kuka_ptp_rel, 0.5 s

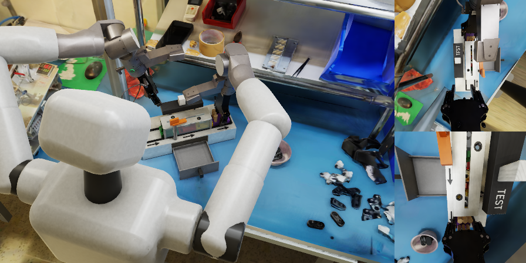R joints 98 9 -125 -44 33 -9 71, 559 -94 85, 0 9 -100, 82 57 5, 45. L joints -130 31 129 -95 -106 54 -14, 476 101 206, 21 -24 -95, -83 -56 -4, 48. Camera -310 -292 1108, 60 19 -78, 31 -95 0

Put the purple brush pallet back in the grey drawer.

R: PTP_REL {A1 1.85, A2 0.53, A3 0.53, A4 -0.69, A5 0.56, A6 0.06, A7 1.73}
R: GRIP(28.7)
L: GRIP(46.2)
